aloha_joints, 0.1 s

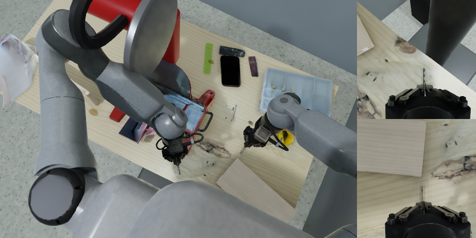R joints 32 53 -96 94 -1 24 -60, 384 -142 24, -21 3 -98, 18 98 0, 4. L joints 147 54 -74 -121 -19 17 37, 195 70 35, -28 -24 -93, -65 76 0, 4. Camera 100 19 1022, 25 13 -96, 44 -90 0
[2.572, 0.948, -1.292, -2.106, -0.330, 0.291, 0.648, 0.05, 0.551, 0.926, -1.675, 1.635, -0.018, 0.422, -1.044, 0.04]

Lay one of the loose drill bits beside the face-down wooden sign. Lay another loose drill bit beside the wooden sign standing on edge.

[2.572, 0.948, -1.292, -2.106, -0.330, 0.291, 0.648, 0.00, 0.552, 0.929, -1.672, 1.636, -0.018, 0.421, -1.044, 0.00]
